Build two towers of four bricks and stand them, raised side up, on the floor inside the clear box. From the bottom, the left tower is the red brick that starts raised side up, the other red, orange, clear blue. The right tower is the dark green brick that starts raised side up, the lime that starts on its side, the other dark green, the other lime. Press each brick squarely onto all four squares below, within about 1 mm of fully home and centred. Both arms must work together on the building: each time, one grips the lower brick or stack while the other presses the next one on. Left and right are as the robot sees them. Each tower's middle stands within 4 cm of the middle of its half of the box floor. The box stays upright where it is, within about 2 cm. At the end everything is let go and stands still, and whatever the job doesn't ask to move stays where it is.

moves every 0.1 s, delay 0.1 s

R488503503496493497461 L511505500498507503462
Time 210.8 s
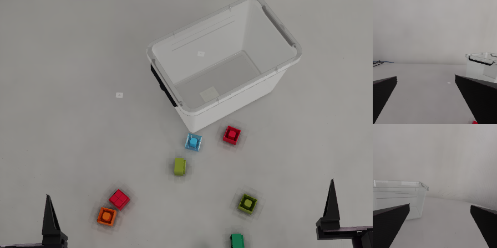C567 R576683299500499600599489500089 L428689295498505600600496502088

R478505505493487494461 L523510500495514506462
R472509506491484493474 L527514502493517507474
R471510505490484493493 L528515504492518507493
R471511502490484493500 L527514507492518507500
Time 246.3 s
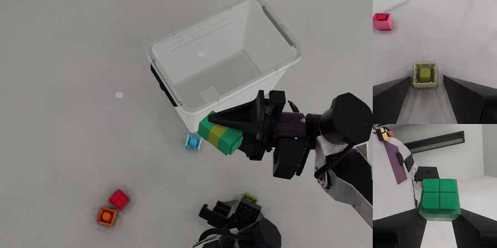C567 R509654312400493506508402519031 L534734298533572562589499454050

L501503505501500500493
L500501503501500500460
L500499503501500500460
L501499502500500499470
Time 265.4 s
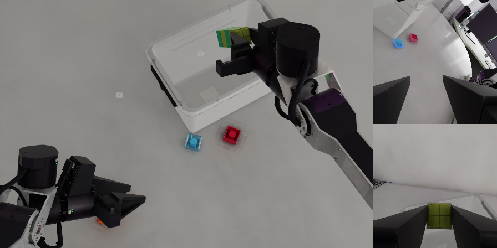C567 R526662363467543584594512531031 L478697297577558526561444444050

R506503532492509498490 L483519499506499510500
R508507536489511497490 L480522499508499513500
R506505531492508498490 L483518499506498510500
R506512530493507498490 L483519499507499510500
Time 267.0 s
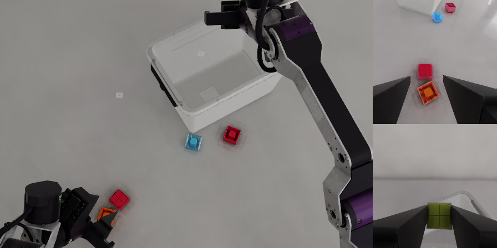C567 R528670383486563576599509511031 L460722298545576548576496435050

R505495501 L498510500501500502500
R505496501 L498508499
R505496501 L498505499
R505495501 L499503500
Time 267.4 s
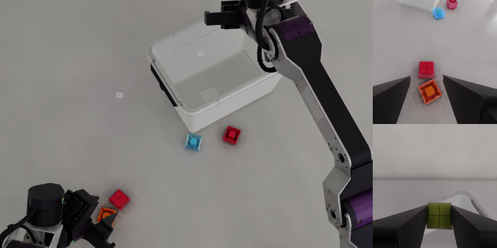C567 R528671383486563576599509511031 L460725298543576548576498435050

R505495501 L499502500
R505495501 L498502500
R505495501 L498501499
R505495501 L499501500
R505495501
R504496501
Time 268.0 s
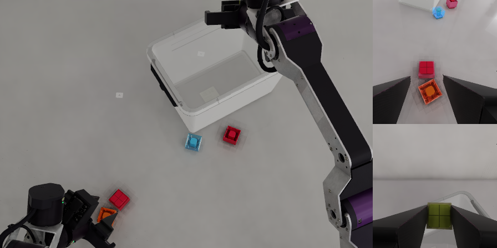C567 R528671383486563576599509510031 L460725298543576548576498435050

R502496501
R501496500
R501498500
R501498500
R501497500
R501497500
R501497500
R501497500
R501497500
R501497500
R501497500
R501497500
R500497500
R500497500
R501497500
R500497500
R500497500
R502513500496499498490 L503508504
R503528500492498497490 L507515508
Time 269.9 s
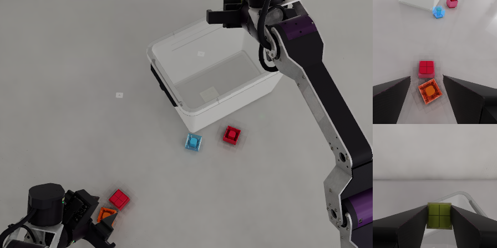C567 R529670384487563577599509510031 L460725298543576548576498435050

R504533501491498497490 L507519506
R502542502490498497490 L507519504
R500545502490499497490 L507517505
R499545501490499497490 L508516506
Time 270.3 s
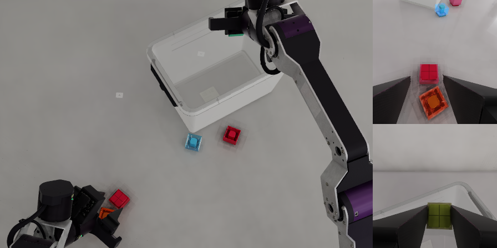C567 R531680384488570571599507510031 L462731302543576549576499435050

R499547501490499497490 L507513504
R499548502490499497490 L505510503
R499546502491499497490 L504507504
R501547500490499497490 L503504503500501501494
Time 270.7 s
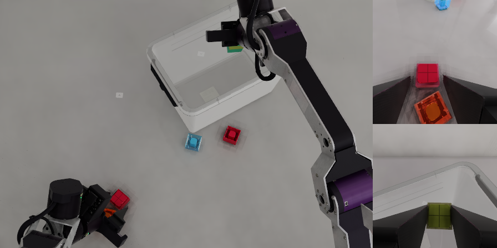C567 R530694384491577563599504509031 L464735303543577548576498435050

R503545498490499497490 L502503502500501501494
R504542498491499497490 L502502500500500500495
R504543495489499497490 L502502499499500500460
R503544492486499498490 L501502499499501500460
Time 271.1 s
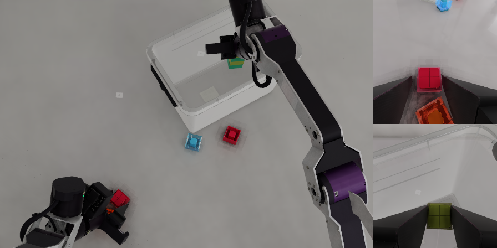C567 R532707384494583555600501509031 L464736305543576549576499435044

R502534495490499499490 L501501499499501500470
R501523499496500499490 L500502499499500501470
R500513500 L499486497501501501470
R498508500 L498472496503502502490
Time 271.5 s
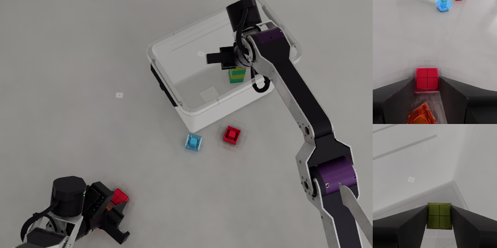C567 R533719382496589545600500509031 L465736304542576549576499435031

R498507499 L499465499505502501490
R498508499 L501463502512504502490
R499508498 L501464502518507504490
R499508497498499500516 L502465499520508504490
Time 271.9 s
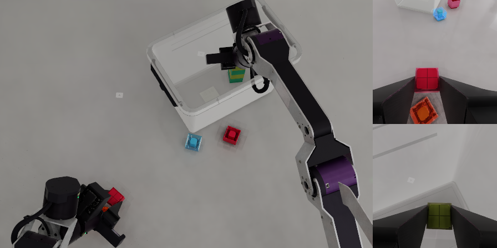C567 R533719383495589546600500509031 L464725303541574553574508433031

R499508497498499500516 L501469497519508504490
R499507497498499500514 L501470497519508505490
R499505498 L500470498520508505490
R499504499 L501469497520508505490
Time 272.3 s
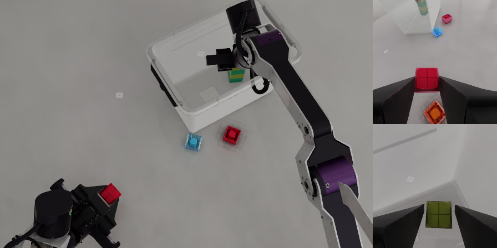C567 R533720382496589546600500509046 L464714303541563565564530430031

R499504499 L501469497520508504490
R499489501503499500500 L502469497519508504490
R498473504507499501500 L501470497519507504490
R495460504510499502500 L501473497517507504490
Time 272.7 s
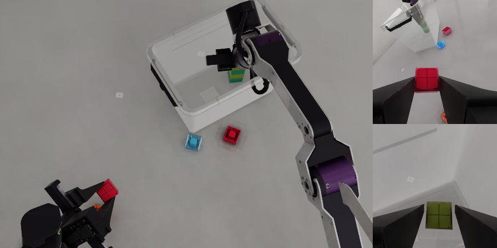C567 R533720383495588547600500509046 L464704302544549575554552434031

R493451505511500503500 L501476497515506503490
R493451504510500503500 L501478498514505503490
R493454501509499503500 L501479498513505503490
R494453499509499503500 L501480497513506503490
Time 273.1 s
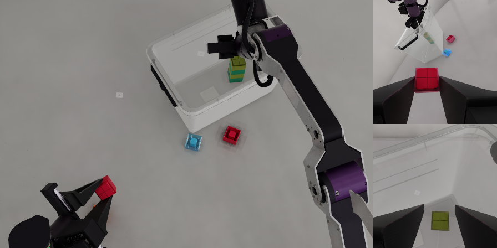C567 R532706385493582556600502509046 L464696301547538580545568441031

R496451497509499503500 L500479498513505503490
R496452497510499503500 L499480498513505503490
R496453497510499503500 L500479498513505503490
R496454497510499502500 L499480498513504503490
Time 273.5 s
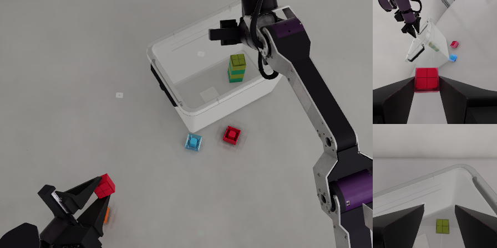C567 R532690385490575565599505510046 L465689300552527581537579450031

R497454497510499502500 L500479498514505503490
R497453498511499503500 L500479497514506503490
R497457498511499503500 L499481498512505503490
R497471498507499502500 L499478498514505504490
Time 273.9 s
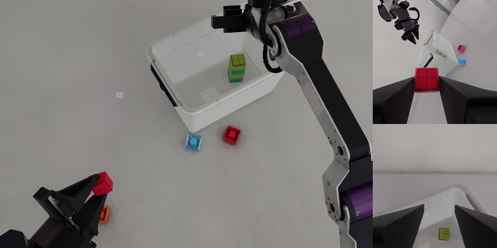C567 R532677385488568572599507510046 L465682299556517581530587461031

R498486497 L499474498518506505490
R497497498 L499471497519506505490
R497498498 L498472497519506505490
R497498498 L499471497519507505490
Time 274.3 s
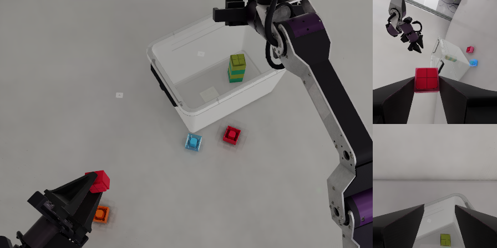C567 R532670385486563577599509511046 L465673298564503577519596480031

R497497498 L498471498519506506490
R497497498 L499473499518506506490
R497497498 L499473499518506505490
R497498498 L500473500518506505490
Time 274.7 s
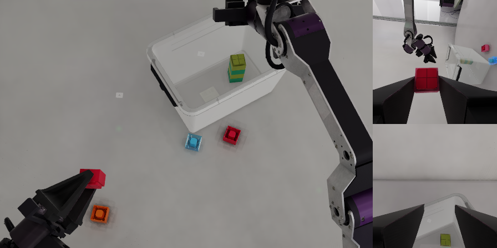C567 R532670385486563577599509511046 L466663296571491570511599501031

R497498498 L501474501518506506490
R497497498 L503475502517506506490
R497498498 L503478502515506505490
R497497498 L502484502511504504490
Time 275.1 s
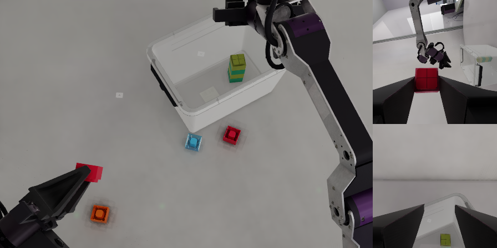C567 R532670385486563577599509511046 L467653296578481560505597525031

R497497498 L504489504507502503490
R497497498 L507492504505502502490
R497497498 L508492504504502501490
R497497498 L507493503503502501490
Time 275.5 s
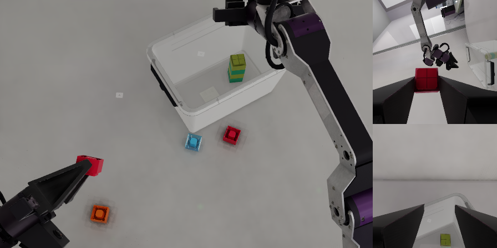C567 R532670385486563577599509511046 L468648297581478554502593536031

R497497499 L507493503503502501490
R497497499 L507493502503502501490
R497498498 L506494503503501501490
R497498498 L505495502503501501490
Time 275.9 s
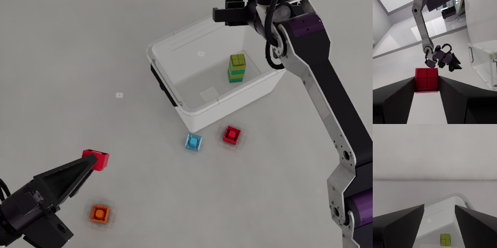C567 R532670385486563577599509511046 L470646298582477552501592539031

R497498498 L503497501
R498497499 L502498500
R498497499 L501498499
R497497499 L501498499
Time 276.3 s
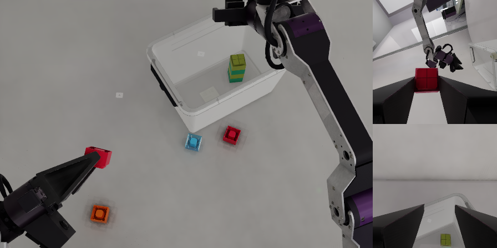C567 R531670385486563577599509511046 L471645299583477551501592540031

R498498498 L500498499
R497499498 L500498499
R497498499 L500498500
R498498498 L501498499
R498498499 L501498499
R498498499
R498498499
R498498499
R497498499
R498498499
R498498499
R497498499
R498498499
R498498499
R498498499
R498498499
R498498499
R498499499
R498499499
R499499499
R499498499
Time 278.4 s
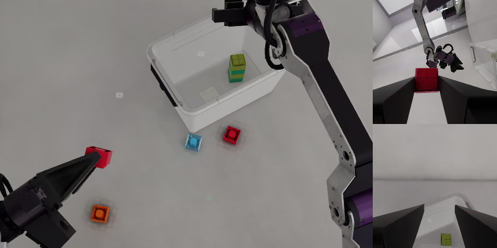C567 R531670385486563577599508511046 L471645299583476551501591541031

R499498499
R506504487500495499500
R512510475500490499500
R517512469499489499500
R524511468499490498500
R523511466499489498500
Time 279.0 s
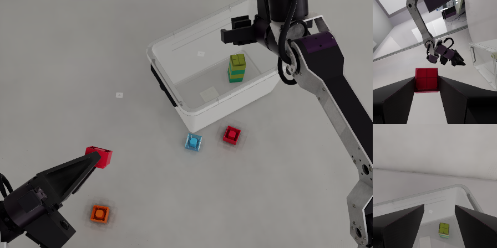C567 R533673378478563574597507523046 L471645299583476551501591541031

R523513465499489499500
R516508478499494500500
R516509478499494499500
R515512473500490499500
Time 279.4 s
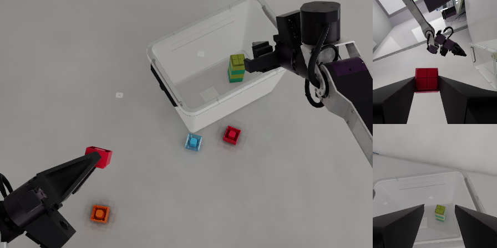C567 R540678366468564569592505538046 L471645299583476551501591541031

R521515467499489499500
R517509479499494499500
R513511480499494499500
R510517474499490499500
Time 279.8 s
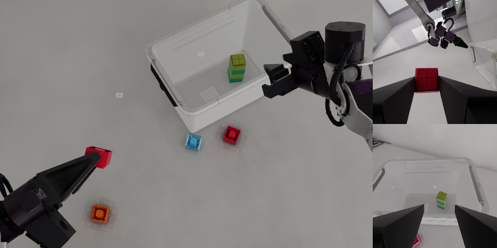C567 R545682357460565564586503551046 L471645299583476551501591541031

R514524468498489499500
R510528471498489499500
R505530475499489499500
R501533476499488499500
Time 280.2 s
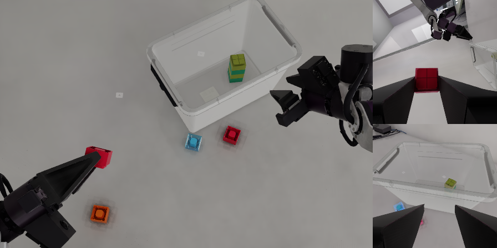C567 R547690347451567556576502565046 L471645299583476551501591541031

R497536480498488499500
R493537484498489499500
R490539487498488498500
R488545487496487498500
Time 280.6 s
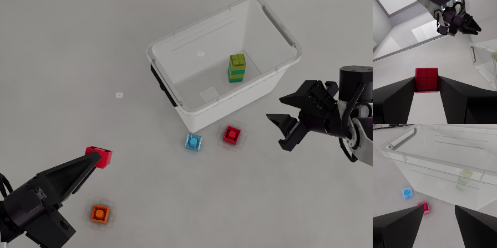C567 R546701340444567548564499577046 L471645299583476551501591541031

R487546488495488499500
R487542490495489499500
R490534492496492499500
R492529494496495500500
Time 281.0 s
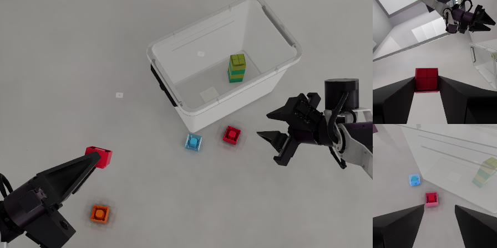C567 R542713337439569538552498586046 L471645299583476551501591541031

R494525496497496500500
R495523496497496500500
R495521497497497500500
R496518497497498500500
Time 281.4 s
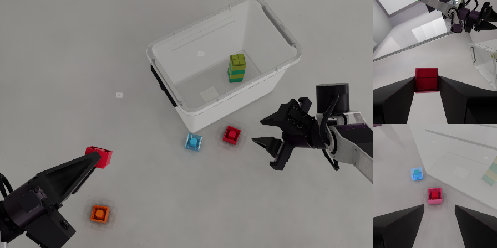C567 R540719336437570535547499588046 L471645299583476551501591541031

R496517496498498500500
R496515496498498500500
R496516496497498500500
R497516497497498500500
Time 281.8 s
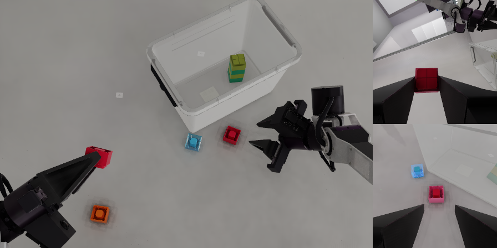C567 R539723336437570533545499589046 L471645299583476551501591541031

R498513497
R498509498
R498506498
R499506498
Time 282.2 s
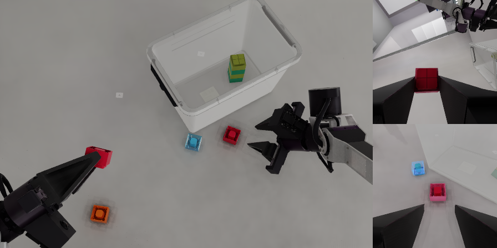C567 R538725336437571531544500590046 L471645299583476551501591541031

R499506498
R499506498
R499506498
R499506498
R499506498
R500505499
R500503499
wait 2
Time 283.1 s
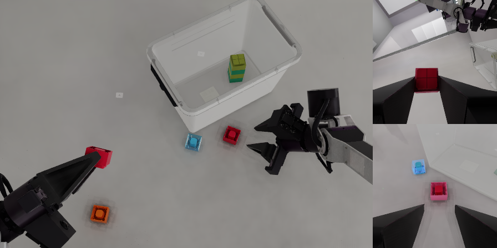C567 R538726335436571531544501590046 L471645299583476551501591541031

hold
R491508504500498500500
R483515508500497500500
R479520509500497500500
R481520509499497500500
R486516507
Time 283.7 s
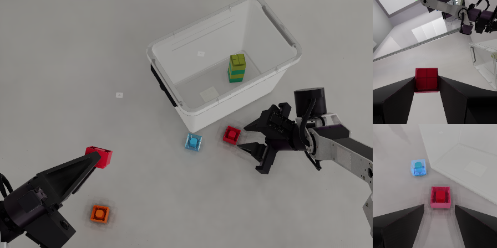C567 R532731337435570528540501592046 L471645299583476551501591541031

R491512506
R495507504
R497504503
R499501502501501499460
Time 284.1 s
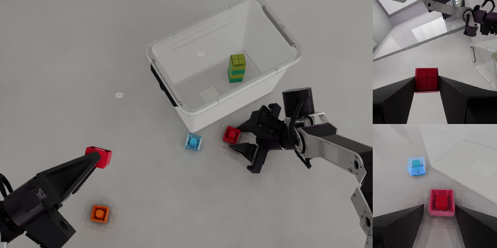C567 R529735338434570526539502592046 L471645299583476551501591541031

R500500502501501499460
R500500501500501499467
R500499501500501500470
R501499501500501500470
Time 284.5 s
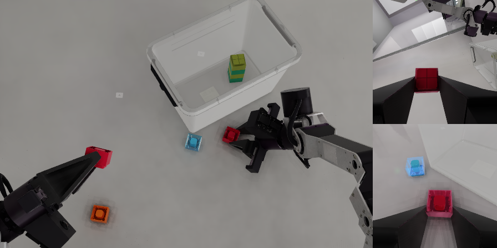C567 R528735339434570527539500592031 L471645299583476551501591541031

R501500501500501500470
R504480495499501500490
R506461489498501500490
R500443483493501502490
R493434481490502505490
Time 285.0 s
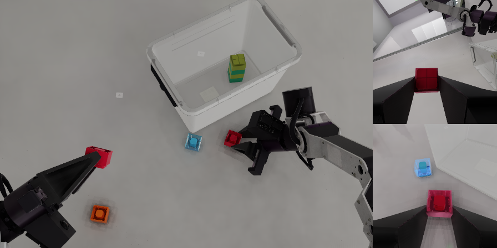C567 R529730334435573522539507592031 L471645299583476551501591541031

R484434478488503506490
R477437475487502506490
R471440472486501506490
R470442472486501505490
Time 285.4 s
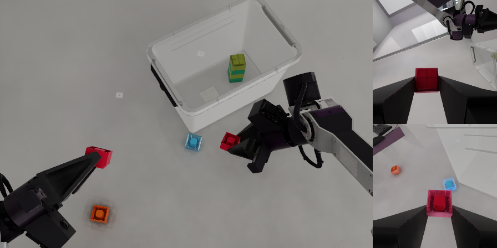C567 R523710324431572508542531586031 L471645299583476551501591541031

R469444471486501506490
R469444471486501506490
R470445470486501506490
R470445469486501506490
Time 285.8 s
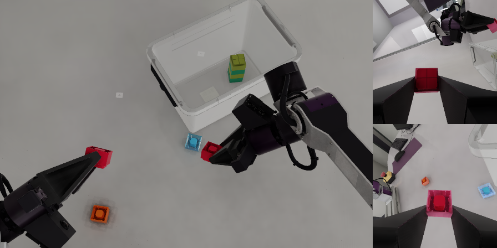C567 R512692312427568492542554573031 L471645299583476551501591541031

R470445468486501506490
R470446468486501506490
R470446468486501507490
R470446467486501507490
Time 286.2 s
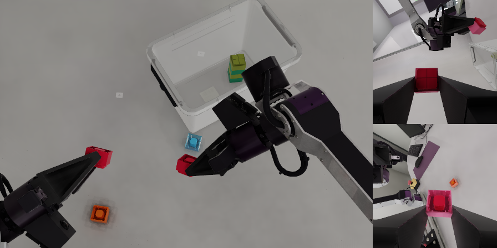C567 R501675300422559478540573556031 L471645299583476551501591541031

R469448466486501507490
R468448466486501507490
R475463475492500505490
R483477485498499504490
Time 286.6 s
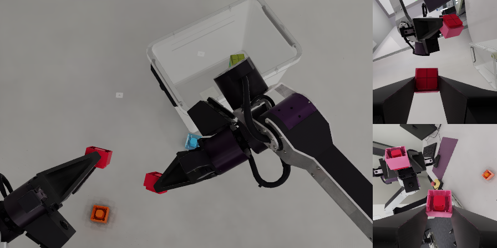C567 R490660289419549468538585536031 L471645299583476551501591541031

R488486491
R491489493499500502490
R492491495
R494492496500500502490
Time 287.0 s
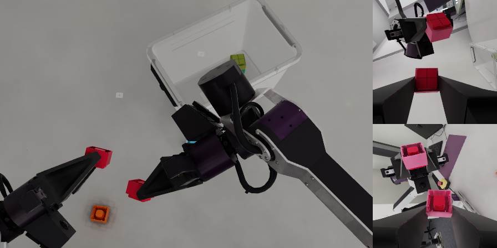C567 R484654285418545466535588532031 L471645299583476551501591541031

R494492496500500502490
R494493496499500501490
R494493495
R496495497
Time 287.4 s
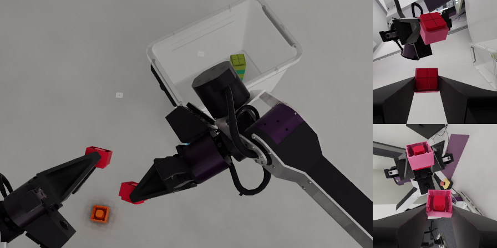C567 R482653284417544466534589531031 L471645299583476551501591541031

R498498499
hold
hold
hold
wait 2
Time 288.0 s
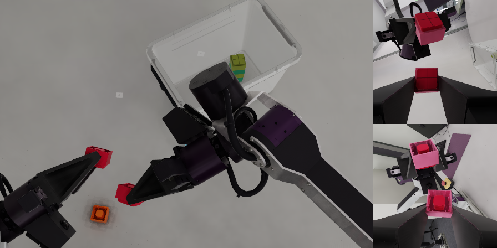C567 R481652283417543465533589531031 L471645299583476551501591541031

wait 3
R491496505500500501490
R482494509
R477495511501500502490
R478498512
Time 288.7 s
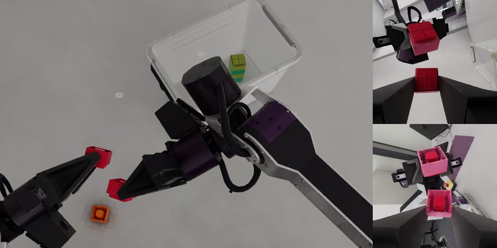C567 R478650284416542465532589531031 L471645299583476551501591541031

R483499508
R487499505
R492496501
R496493498
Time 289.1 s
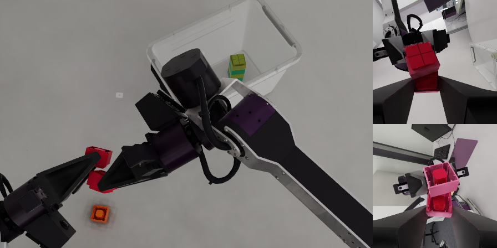C567 R471648287416542466531590532031 L471645299583476551501591541031

R498494498502497506490
R498496499504494512490
R498500500505493514490 L500502500
R501500500506493514490 L500503501
